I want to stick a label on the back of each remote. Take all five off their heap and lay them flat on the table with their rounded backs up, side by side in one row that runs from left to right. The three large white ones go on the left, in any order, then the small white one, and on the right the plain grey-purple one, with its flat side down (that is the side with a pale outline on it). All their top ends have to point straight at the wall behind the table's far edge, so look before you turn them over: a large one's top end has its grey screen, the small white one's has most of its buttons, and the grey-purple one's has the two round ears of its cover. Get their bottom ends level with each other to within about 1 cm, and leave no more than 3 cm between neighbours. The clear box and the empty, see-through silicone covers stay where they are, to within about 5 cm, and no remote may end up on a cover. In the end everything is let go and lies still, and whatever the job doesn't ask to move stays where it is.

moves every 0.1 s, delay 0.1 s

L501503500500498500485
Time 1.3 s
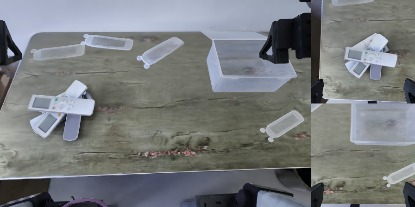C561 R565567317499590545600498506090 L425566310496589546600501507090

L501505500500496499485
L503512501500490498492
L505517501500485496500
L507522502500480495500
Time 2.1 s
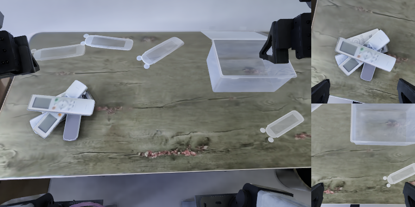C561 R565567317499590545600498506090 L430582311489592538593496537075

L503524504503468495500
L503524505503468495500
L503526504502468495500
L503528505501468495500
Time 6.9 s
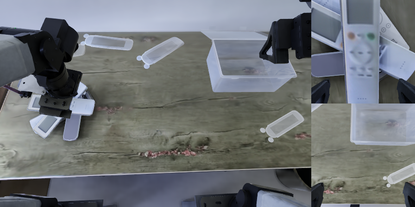C561 R565567317499590545600498506090 L438618316478596516510486598075

L492525500
L492523502
L493518503
L495516502
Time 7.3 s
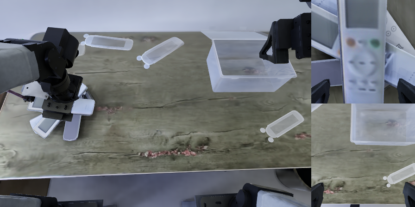C561 R565567317499590545600498506090 L437623316477596516510486599075

L496512501
L497510499
L497508497
L497508496
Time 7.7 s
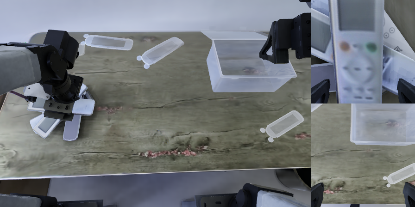C561 R565567317499590545600498506090 L436625317477596517510485598075

L497507495
L497507495
L498506496
L499504498
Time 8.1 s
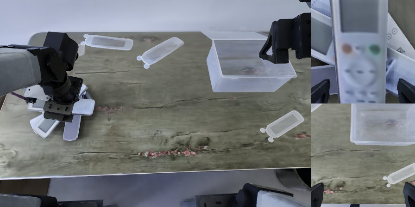C561 R565567317499590545600498506090 L436626316477596516511486598075

L500502500500500500462
L500500500500500500462
L500500500500499500481
L500500500500499500487
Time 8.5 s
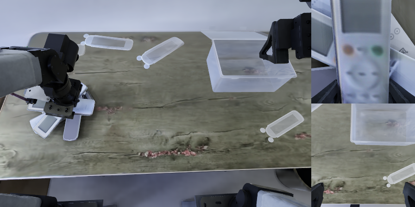C561 R565567317499590545600498506090 L436626316477596516511486598051

L500500500500499500487
L500500500500499500487
R497501500499500502490 L500497500
R495502500498501504490 L500494499
R487505499496501509495 L500487500502501498490
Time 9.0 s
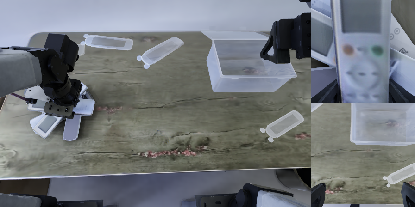C561 R565567318498590544600499506081 L436626316477596516511486598051

R479508499493502514500 L500480500504502495490
R471511498490503520500 L506470501508505490490
R464512497489504524500 L512462503513508485490
R460510496489504526500 L524460503515510481490
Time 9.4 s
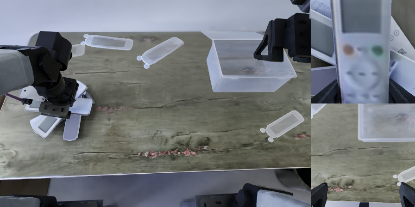C561 R560571318487591538599513503081 L435621316483596521511481598051

R459509495489504526500 L533464501516512479490
R459511493487503527500 L542468498515513478490
R460513493486503527500 L547469497515513477490
R469510493488502520500 L537475500511510483490
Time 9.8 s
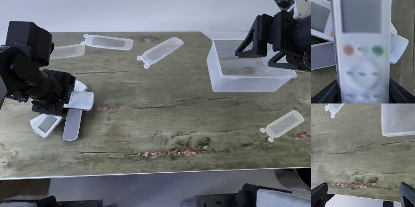C561 R550574319467589532593536497081 L443612314503594534514466593051

R469509493489502520500 L538473502512511483490
R467508494489502521500 L541471502514511481490
R473508494491502518500 L535474502513509484490
R471507497491502519500 L538468503515509482490
